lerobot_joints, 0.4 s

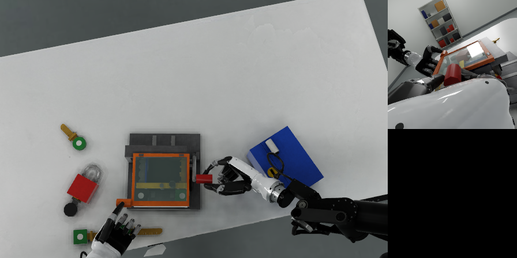R joints 34 -37 3 94 -30 -22 9, 337 -52 107, 13 99 -7, 88 -15 -45, 22, tips -19 117 200, -20 166 220, -32 110 174, -53 115 167, -72 125 156. L joints -16 37 -12 -87 -36 -6 -15, 332 155 90, 84 -47 27, 25 -11 -96, 20, tips 30 115 189, 33 172 200, 39 126 148, 60 131 142, 81 134 135. Camera 170 16 1276, 25 -6 -97, -24 -97 0
{"right_j1.pos": 33.8, "right_j2.pos": -36.6, "right_j3.pos": 2.8, "right_j4.pos": 94.1, "right_j5.pos": -29.9, "right_j6.pos": -22.0, "right_j7.pos": 9.0, "right_grip.pos": 25, "right_thumb_x.pos": -19.0, "right_thumb_y.pos": 117.2, "right_thumb_z.pos": 200.3, "right_index_x.pos": -19.9, "right_index_y.pos": 166.0, "right_index_z.pos": 220.0, "right_middle_x.pos": -31.6, "right_middle_y.pos": 109.6, "right_middle_z.pos": 174.0, "right_ring_x.pos": -52.8, "right_ring_y.pos": 115.0, "right_ring_z.pos": 166.8, "right_little_x.pos": -72.0, "right_little_y.pos": 124.9, "right_little_z.pos": 156.4, "left_j1.pos": -16.0, "left_j2.pos": 36.6, "left_j3.pos": -12.1, "left_j4.pos": -87.5, "left_j5.pos": -35.8, "left_j6.pos": -5.9, "left_j7.pos": -15.1, "left_grip.pos": 24, "left_thumb_x.pos": 30.0, "left_thumb_y.pos": 115.2, "left_thumb_z.pos": 189.4, "left_index_x.pos": 32.8, "left_index_y.pos": 172.4, "left_index_z.pos": 199.8, "left_middle_x.pos": 38.6, "left_middle_y.pos": 125.9, "left_middle_z.pos": 148.2, "left_ring_x.pos": 60.3, "left_ring_y.pos": 130.7, "left_ring_z.pos": 141.9, "left_little_x.pos": 81.5, "left_little_y.pos": 134.4, "left_little_z.pos": 135.2}

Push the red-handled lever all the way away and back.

{"right_j1.pos": 31.6, "right_j2.pos": -34.9, "right_j3.pos": 1.7, "right_j4.pos": 92.7, "right_j5.pos": -31.1, "right_j6.pos": -23.2, "right_j7.pos": 10.7, "right_grip.pos": 0, "right_thumb_x.pos": -19.0, "right_thumb_y.pos": 117.0, "right_thumb_z.pos": 200.3, "right_index_x.pos": -19.9, "right_index_y.pos": 165.8, "right_index_z.pos": 220.0, "right_middle_x.pos": -31.6, "right_middle_y.pos": 109.6, "right_middle_z.pos": 174.0, "right_ring_x.pos": -52.8, "right_ring_y.pos": 115.0, "right_ring_z.pos": 166.8, "right_little_x.pos": -72.0, "right_little_y.pos": 124.9, "right_little_z.pos": 156.4, "left_j1.pos": -16.0, "left_j2.pos": 36.6, "left_j3.pos": -12.1, "left_j4.pos": -87.5, "left_j5.pos": -35.8, "left_j6.pos": -5.9, "left_j7.pos": -15.1, "left_grip.pos": 0, "left_thumb_x.pos": 29.9, "left_thumb_y.pos": 114.5, "left_thumb_z.pos": 189.5, "left_index_x.pos": 32.8, "left_index_y.pos": 172.7, "left_index_z.pos": 199.8, "left_middle_x.pos": 38.6, "left_middle_y.pos": 125.9, "left_middle_z.pos": 148.2, "left_ring_x.pos": 60.3, "left_ring_y.pos": 130.7, "left_ring_z.pos": 141.9, "left_little_x.pos": 81.5, "left_little_y.pos": 134.4, "left_little_z.pos": 135.2}
